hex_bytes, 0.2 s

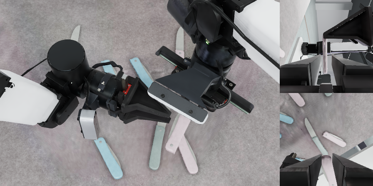R 100 586 243, -9 98 -15, 78 -2 -62, 19. L 51 592 224, 90 -2 -43, -2 -100 1, 19. Camera 723, 2 91 41, 100 -2 0

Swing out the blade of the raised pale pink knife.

7FB8027FD800800800FFF80581A7FB7FB808820D02
